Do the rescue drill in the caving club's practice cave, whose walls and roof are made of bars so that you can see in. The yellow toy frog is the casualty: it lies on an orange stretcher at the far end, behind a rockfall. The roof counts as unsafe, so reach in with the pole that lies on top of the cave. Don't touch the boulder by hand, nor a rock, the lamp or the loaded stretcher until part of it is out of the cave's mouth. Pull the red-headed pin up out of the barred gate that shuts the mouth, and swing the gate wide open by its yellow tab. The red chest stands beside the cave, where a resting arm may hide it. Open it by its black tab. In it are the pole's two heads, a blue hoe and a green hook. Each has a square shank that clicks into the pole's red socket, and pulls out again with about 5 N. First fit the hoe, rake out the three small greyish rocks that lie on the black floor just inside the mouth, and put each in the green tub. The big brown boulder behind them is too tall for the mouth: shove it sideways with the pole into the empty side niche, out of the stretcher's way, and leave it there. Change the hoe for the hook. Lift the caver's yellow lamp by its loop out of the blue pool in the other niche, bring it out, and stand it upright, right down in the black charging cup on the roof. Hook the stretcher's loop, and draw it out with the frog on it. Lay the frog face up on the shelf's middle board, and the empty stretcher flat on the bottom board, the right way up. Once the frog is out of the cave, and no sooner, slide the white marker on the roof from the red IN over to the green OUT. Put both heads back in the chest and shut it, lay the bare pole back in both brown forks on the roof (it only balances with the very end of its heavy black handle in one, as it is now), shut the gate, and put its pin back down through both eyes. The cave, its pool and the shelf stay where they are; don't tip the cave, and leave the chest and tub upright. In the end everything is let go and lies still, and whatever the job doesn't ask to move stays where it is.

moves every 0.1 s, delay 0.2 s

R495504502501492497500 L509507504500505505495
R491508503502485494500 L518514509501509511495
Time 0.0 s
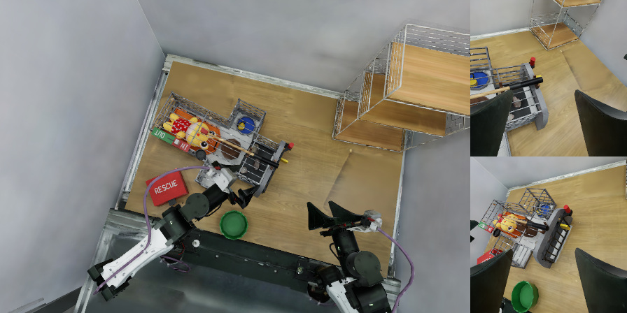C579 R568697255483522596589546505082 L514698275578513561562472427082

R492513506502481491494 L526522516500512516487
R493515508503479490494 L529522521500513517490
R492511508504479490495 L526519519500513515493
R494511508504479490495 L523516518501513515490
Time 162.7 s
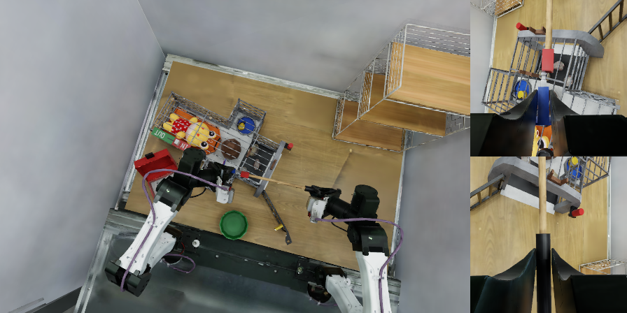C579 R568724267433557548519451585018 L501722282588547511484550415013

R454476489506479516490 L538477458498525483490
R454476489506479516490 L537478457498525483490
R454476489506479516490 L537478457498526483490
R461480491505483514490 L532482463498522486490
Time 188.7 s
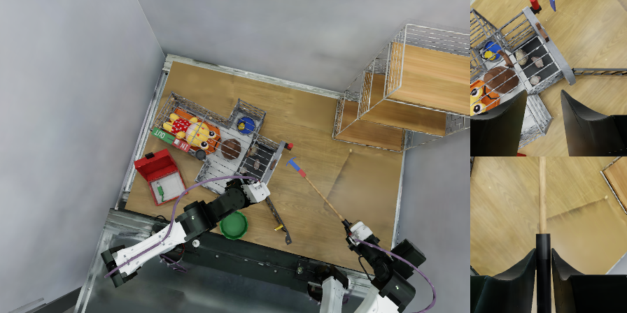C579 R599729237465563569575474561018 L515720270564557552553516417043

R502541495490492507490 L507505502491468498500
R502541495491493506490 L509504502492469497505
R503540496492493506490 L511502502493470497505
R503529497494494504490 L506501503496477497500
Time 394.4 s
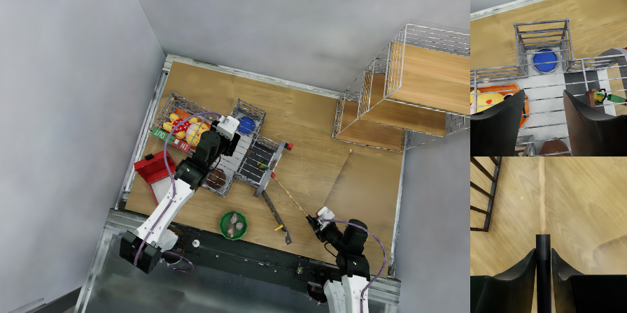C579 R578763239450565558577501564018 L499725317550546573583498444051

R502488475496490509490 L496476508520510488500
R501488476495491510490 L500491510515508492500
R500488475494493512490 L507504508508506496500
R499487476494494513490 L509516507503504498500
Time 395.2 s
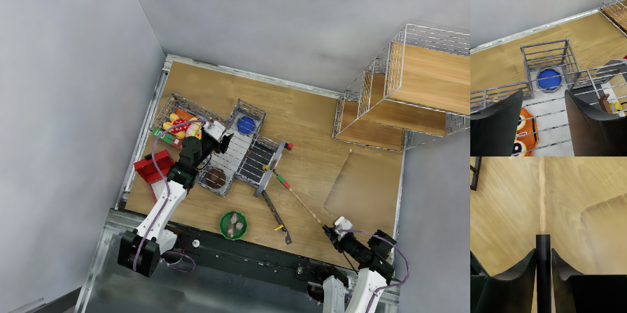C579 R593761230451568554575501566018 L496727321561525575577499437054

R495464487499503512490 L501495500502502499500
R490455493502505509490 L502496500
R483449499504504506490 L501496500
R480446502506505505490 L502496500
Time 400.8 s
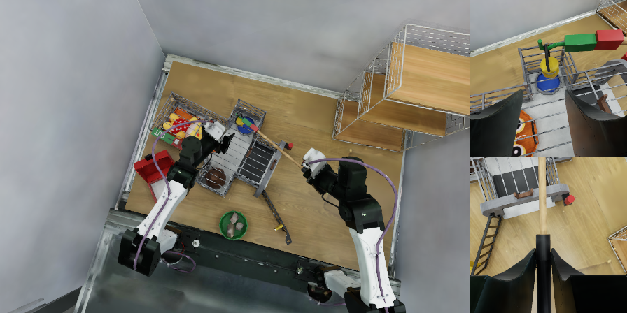C579 R563714281453571553566488574018 L497726321563523574576499435054

R497501495
R498502495
R498502495
R498502495
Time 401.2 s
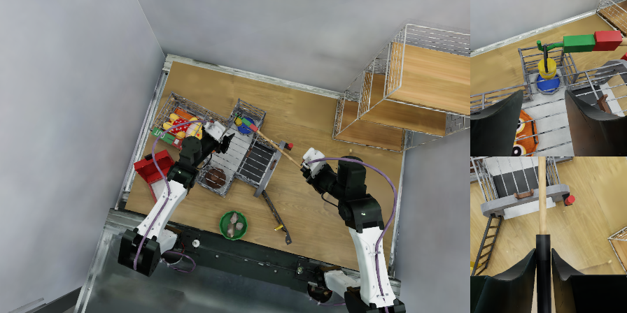C579 R562714281453571553566489574018 L497726321563523574576499435054

R498502495
R499502495
R499502495
R499502495
R499502495
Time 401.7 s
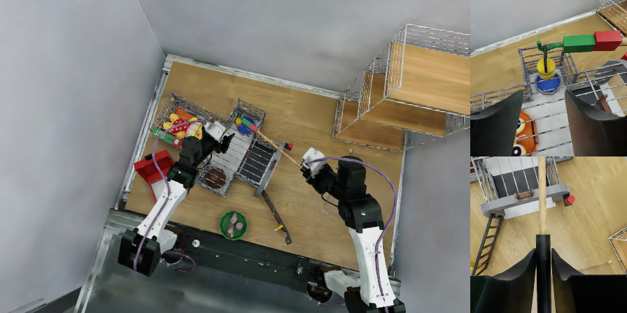C579 R562714281453571553566489574018 L497726321563523574576499435054

R499502495
R499501496
R499501497
R498500498
R498499499
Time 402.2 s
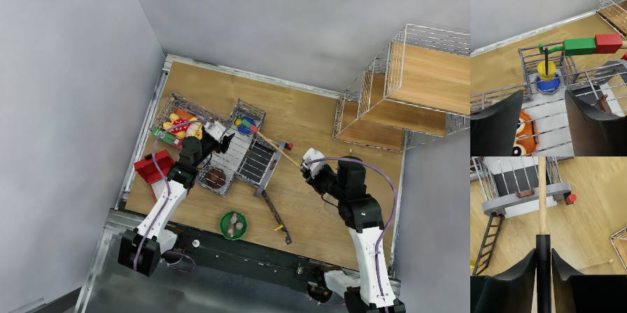C579 R562714280453571552566489574018 L497726321563523574576499435054

R498499499
R498499499
R498499499 L502499503501499499500
R498499499 L505499506502499499500
R498499499 L509502510
L513505512
L515509512
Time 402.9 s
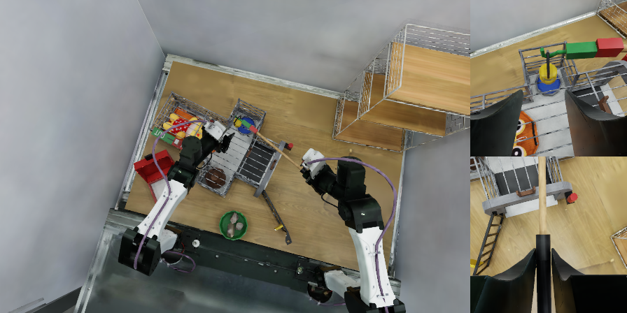C579 R562714280453572551566490575018 L497726322563523574576500435054

L518511510
L515506505
L514503505
L512499506
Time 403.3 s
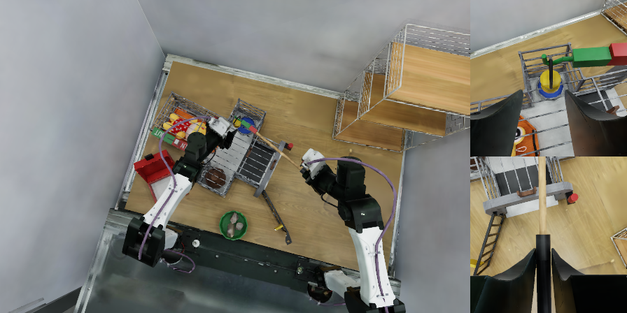C579 R562714280453572551566490575018 L500730326563523574577500436054

L511497505
L511500505
L511501504499501499500
L511500504
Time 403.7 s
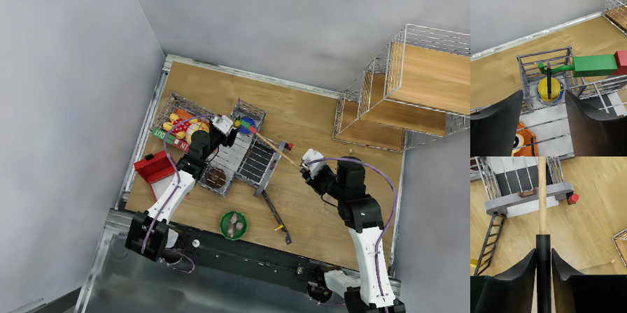C579 R562714280452572551566490575018 L502731329562522575577501436054

L512502503
L511505501
L512507500
L510505500498501500500
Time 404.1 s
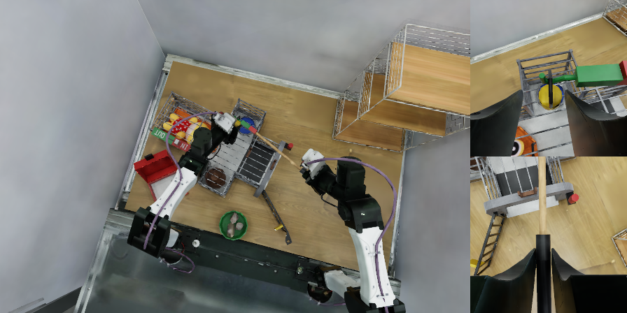C579 R562714280452572551566490575018 L504731331563522575577501436054

L508502499
L507499498
L505500497
L505502496
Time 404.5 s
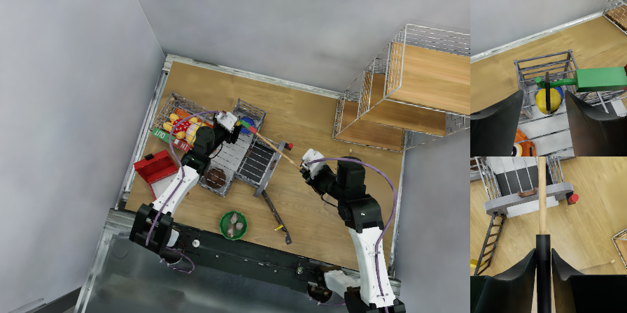C579 R562714280452572551566490575018 L505732332563523574576501435054

L505503496
L505503496
L505503495
L505503495
L505503496
L505503495
L505503495
L505503495
L505503495
L505503495
L505503496
L502503497
L500503498
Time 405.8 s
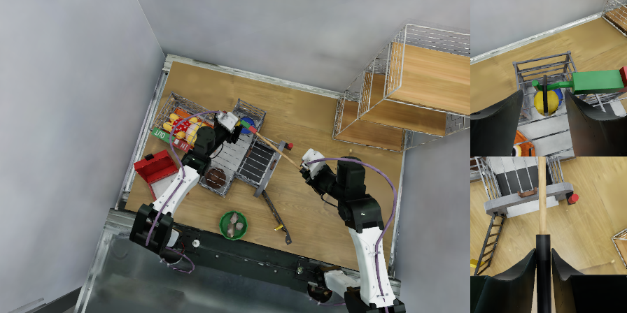C579 R562714280452572551566490575018 L506732332563522574576501435054

L499503499
L499503499
L499503499
L499503499
L499503499
L499503499
L499503499
L499502499
hold
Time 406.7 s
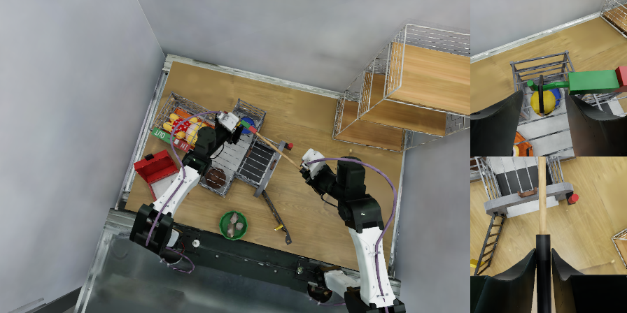C579 R562714280452572551566490575018 L507732331563523574576500435054

hold
hold
hold
L498500499
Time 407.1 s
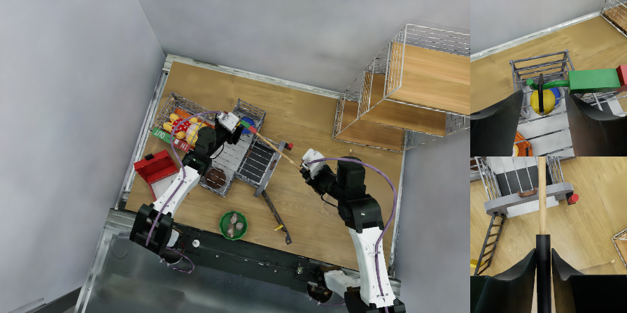C579 R562714280452572551566490575018 L507733331563524574576500435054

L497500498
L497500498500500500493
L497500498500500500493
L497500498500500500486
L497500497500500500486
L498500497500500500486
L499500497500500500486
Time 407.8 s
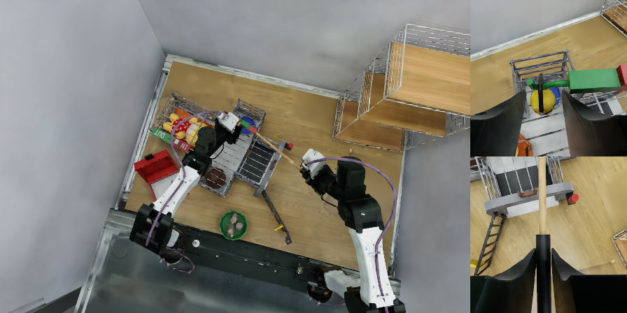C579 R562714280452572551566490575018 L507733331563524574576500435046

L498500497500500500486
L498500497500500500486
L498500497500500500486
L499500497500500500493
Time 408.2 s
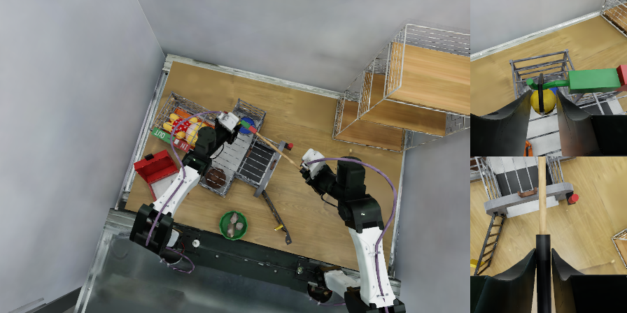C579 R562714280452572551566490575018 L507733331563524574576500435030

L498500497500500500493
L498500497500500500493
L498500497
L499500497
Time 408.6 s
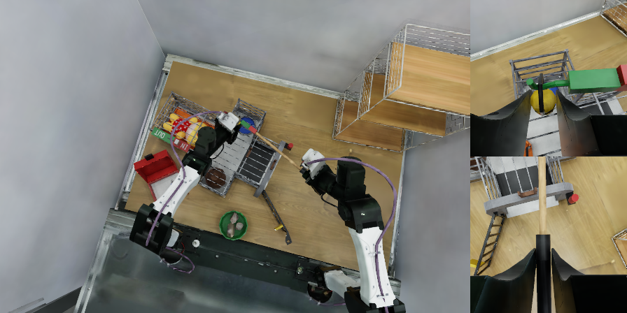C579 R562714280452572551566490575018 L506733331563524574576500435029

L499500497
L499500498
hold
L499497499
L499494499
L499489499
L499484499
L500479500
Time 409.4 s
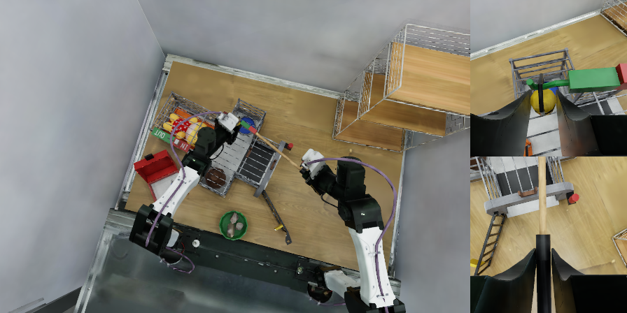C579 R562714280452572551565491575018 L506733330563524574576499435029

L500474501
R501499502 L501476503503500498490
R501500502 L501479503503500498490
R501499502 L502484503503500498490
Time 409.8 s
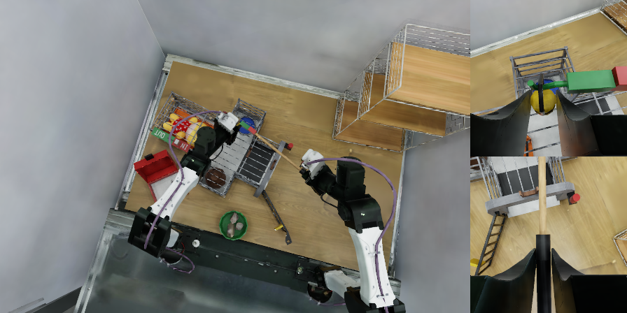C579 R561714279452572550565491575018 L506731329563526573576499435029

R501500502 L502486504
L502485504503500499490
L501484504503500499490
L502484504503500499490
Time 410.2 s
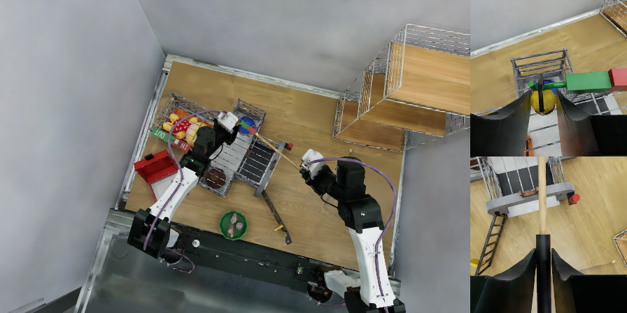C579 R561714279452572550565491575018 L505730329563526573576499435029

L502483505504500498490
L502483505504500498490
L502483505504500498490
L502483505504500498490
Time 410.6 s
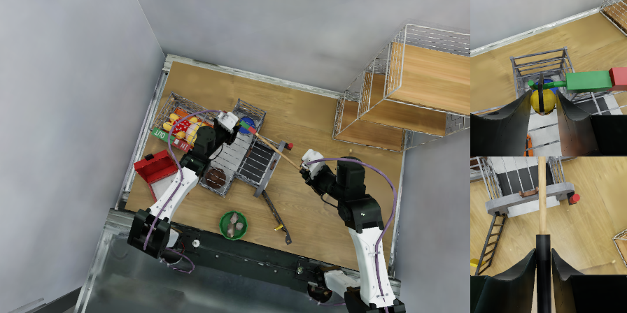C579 R561714279452572550565491575018 L505731329563527573576499435029

L502483505504500498490
L502483505504500498490
L502483505504500498490
L502485504504500498490
L501490503503500499490
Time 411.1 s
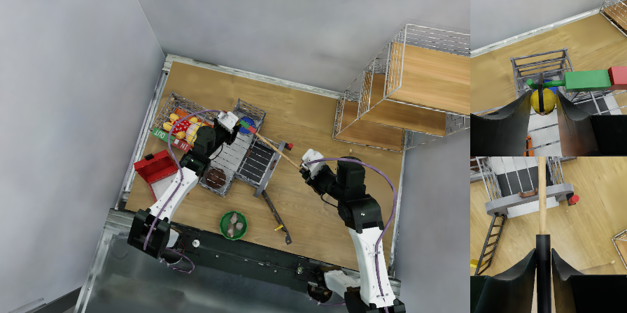C579 R561714280452571551565490575018 L506730329563526573576499435029

L500495501
L500496501
L500495501
L501496501
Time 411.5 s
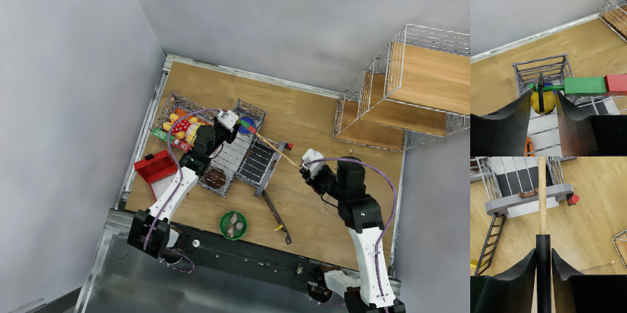C579 R561714280452571551565490575018 L506728330563525574576499435029

L500495501
L501495501
L500495501
L501496501
L500496501
L500496501
L500496501
L500496501
L500496501
L500496501
L501496501
L501496500
L500496501
L500496501
L500496501
L501496501
L500497501
L500497501
L500497501
L500497500
L500497501
L500497501
L500497501
L501497500
L501497501
L500498501
L500498501
L500498501
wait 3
L499498502501501500490
L497499503
L494499506500502500490
L491500509
L489501510
L489506510498503501490
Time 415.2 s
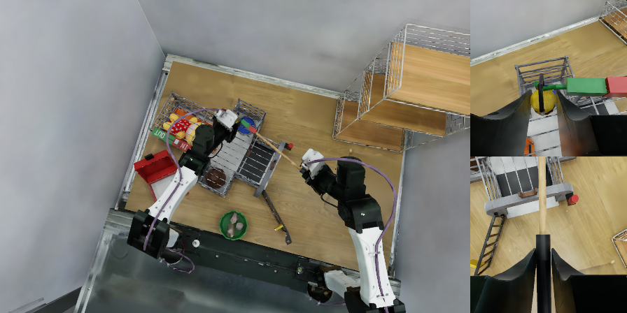C579 R562714280452571551565490575018 L505726331563523574576499436029

L485513499497503503490
R500501498 L480517491495502504490
R500501498 L477520480494502504490
R500501498 L476522469493503505490
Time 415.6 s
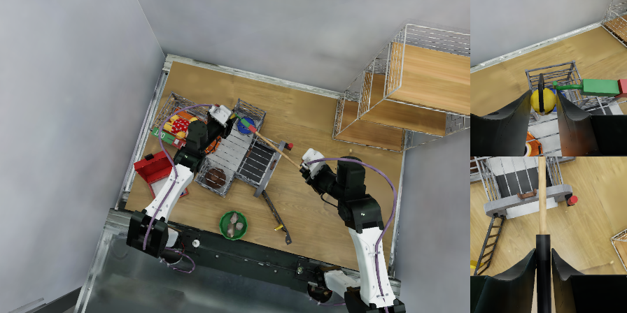C579 R561714280452571552565490575018 L501723334563521575576499435029

R501501498 L476525463492504505490
R501501498 L476527463491504505490
R509502486499497499490 L478531465490503505490
R517503473499494498490 L479534466489503505490
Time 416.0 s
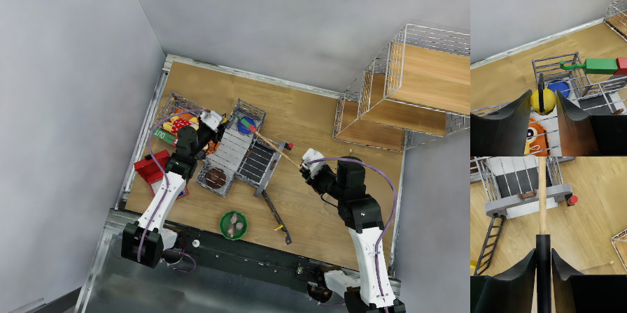C579 R561714280452571552565490575018 L494722329562521575577501436029

R519504467499492497490 L484533471490503505490
R525499459500492498490 L485533473490504505490
R526492457503491499490 L486532474490504504490
R528491456504491500490 L485534473489504504490
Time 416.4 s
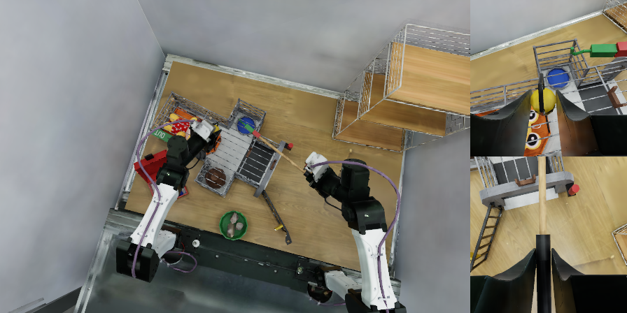C579 R566716277454574549564489576018 L487722321562523575577501436029

R519495464502492500490 L490533477490503504490
R518498464502492501490 L490531476490503504490
R518500464503493501490 L489532475489503504490
R522502461503494502490 L486534473489503504490
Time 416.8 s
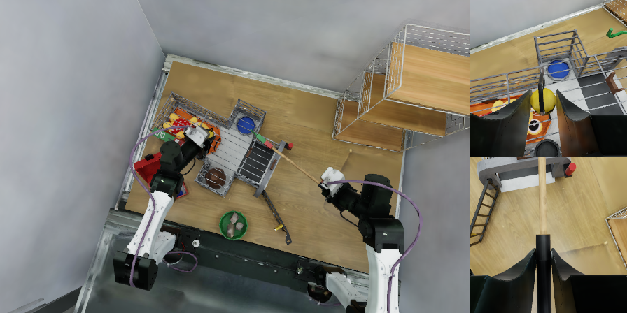C579 R577713268454573551562484577018 L482722316562525575577502436029

R526502457505498501490 L484533472489503503490
R521503456506498502490 L484533471489504503490
R516507458506499502490 L486533472489504503490
R513512458505500503490 L487534474489503504490
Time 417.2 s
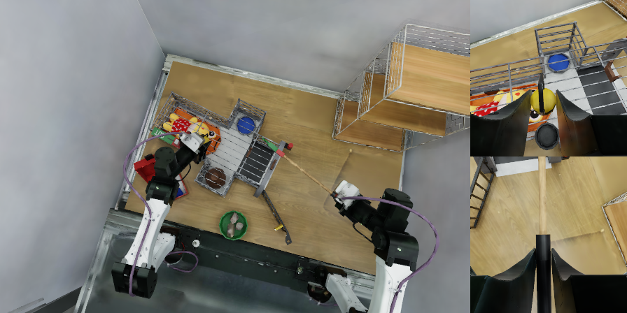C579 R587713259457571555563480575018 L478723311561526575577502436029

R511515459506501503490 L488535475489503504490
R506516464505501504490 L490536478489503504490
R504517464505501504490 L493539484488502504490
R502517465505500505490 L497542489487502504490
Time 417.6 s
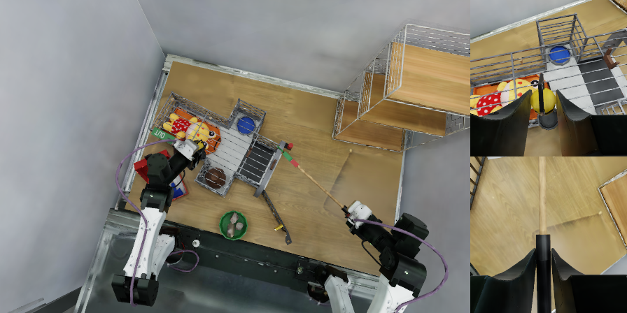C579 R595716249461569561567475570018 L473723306561527575577503436029

R502524466504500506490 L500543492487502504490
R501528468503500507490 L501543493487502504490
R496534475500496510490 L501541493487502503490
R493537481498494512490 L501538493488501503490
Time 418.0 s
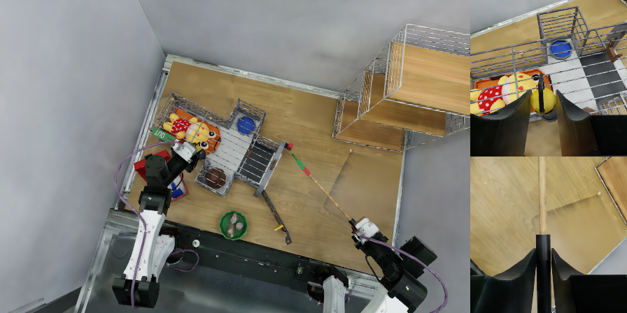C579 R602721238469567568573472562018 L471725304560529575577504437029

R491539487496492512490 L500535493489501503490
R489540490495492512490 L500534493489501502490
R491541493494492512490 L500534493489501502490
R493541493493492510490 L500533493489501502490
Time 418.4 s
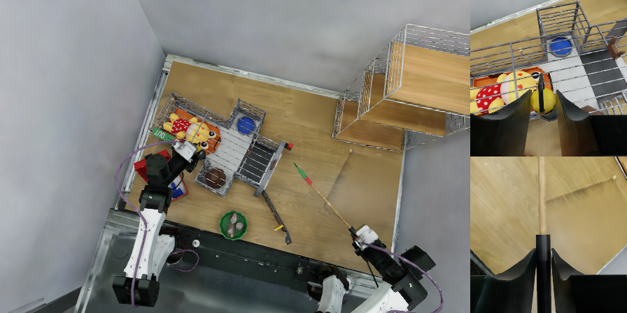C579 R606732231468568566575476562018 L471726305560531574577504436029

R494528495496494507490 L500534493489501502490
R493526493495495507490 L500533493489501502490
R491524492495496508490 L500534493489501502490
R489526490493497510490 L500534493489501502490
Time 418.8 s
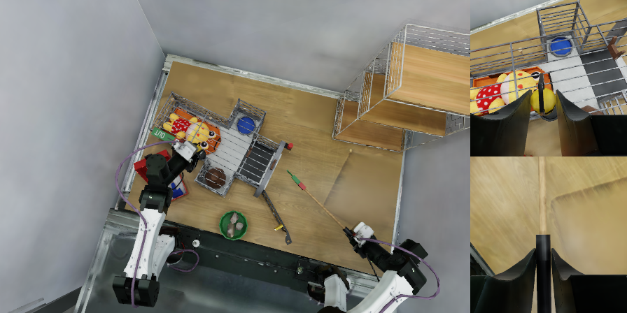C579 R606745230458570557571487569018 L471726305560531574577504436029

R488522490494498510490 L500534493489501502490
R490517492495498508490 L500534493489501502490
R491514493496499507490 L500534493489501502490
R491514494496499507490 L500530493490501502490
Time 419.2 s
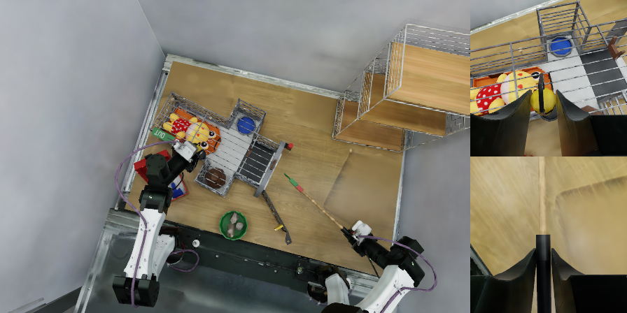C579 R607751229454571553570492571018 L471726305560531574577504436029

R489514493496499507490 L500518495494501501490
R489512493496498507490 L501505497
R489512493496498507490
R489512493495498508490
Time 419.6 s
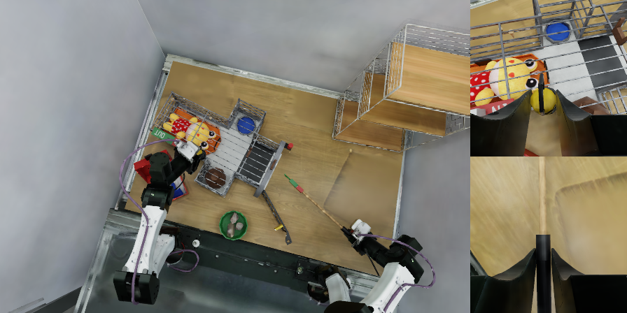C579 R608755230454572552569493572018 L471735303559539570577499436029

R487510493496499508490
R486507492496499508490
R484504492497499507490
R484503492497499507490
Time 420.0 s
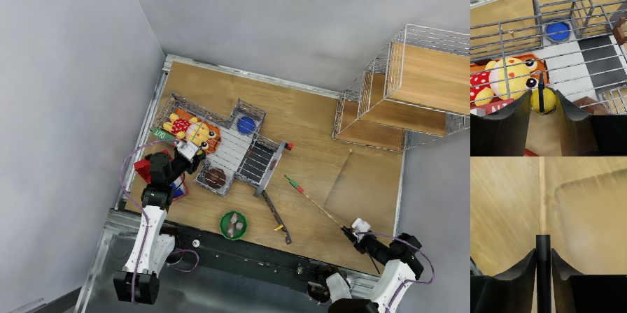C579 R610757230453572550568494573018 L471735303559539570577499436029

R483502492497499508490
R483502491497500508490
R483502491496500508490
R483502491496500508490
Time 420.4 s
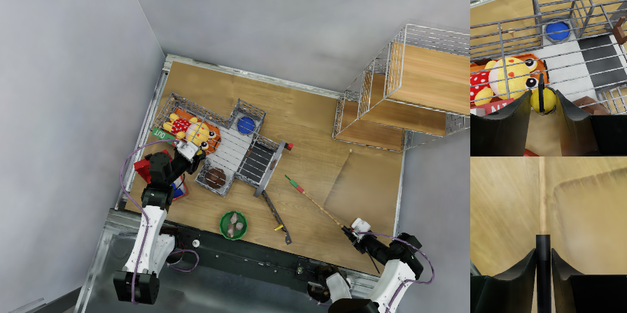C579 R610758230453573550568493573018 L471735303559539570577499436029

R482502491497499508490
R483502491497500508490
R483502491497500508490
R482502491497500508490
R482502491497500508490
R482502491497500508490
R483501492497500508490
R483501492497500508490
R484500492497500508490
R485499493497500507490
R485499493497500507490
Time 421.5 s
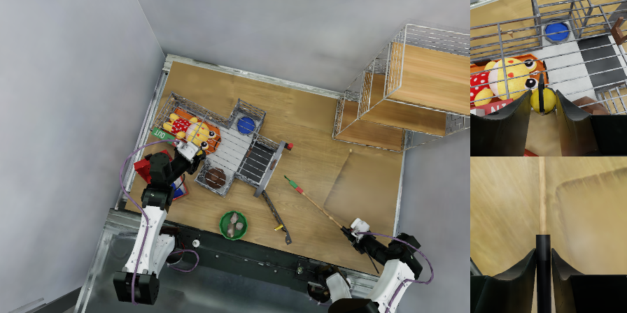C579 R609758230453573550568494573018 L471735303560539570576499435029

R485499493497500507490
R485499493497500507490
R485499493497500507490
R486499493498500507490
R487499494498500506490
R488499494498500506490
R488499495498500506490
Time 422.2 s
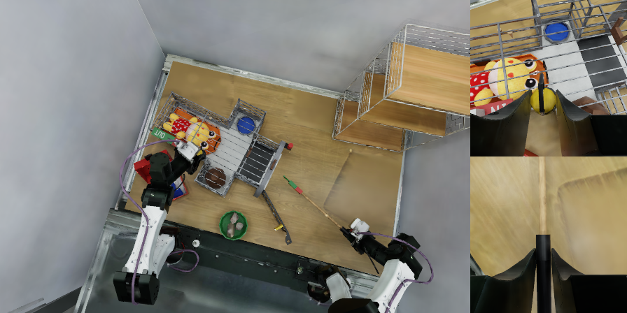C579 R609759229452573549568496573018 L471735302560539570576499435029

R489499495498500506490
R489499495498500506490 L500501501
R489499495499500506490 L500502501
R489499495499500506490 L500504501
R489499495498500506490 L501505500
R488499496498499506490 L501506501
R488499496498500506490 L501506501
